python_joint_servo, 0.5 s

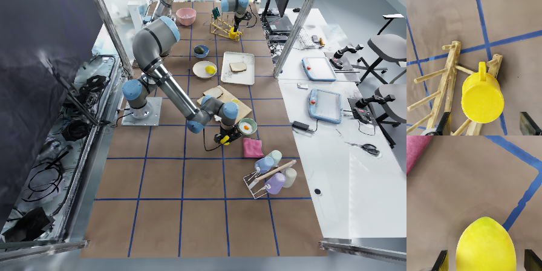R joints 55 -63 103 -132 -90 22, 561 -605 28, 0 0 -100, -84 -54 0, 85. L joints -85 -125 -79 -63 120 18, 709 435 148, 0 51 -86, -21 -84 -50, 78. Camera 423 -1126 1010, 1 49 -87, 100 0 1
right.servo_j([0.954, -1.096, 1.802, -2.308, -1.574, 0.377])
right.gripper.move(0.085)
left.servo_j([-1.492, -2.178, -1.375, -1.098, 2.094, 0.322])
left.gripper.move(0.078)

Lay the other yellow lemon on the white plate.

right.servo_j([0.957, -1.089, 1.798, -2.303, -1.578, 0.381])
right.gripper.move(0.044)
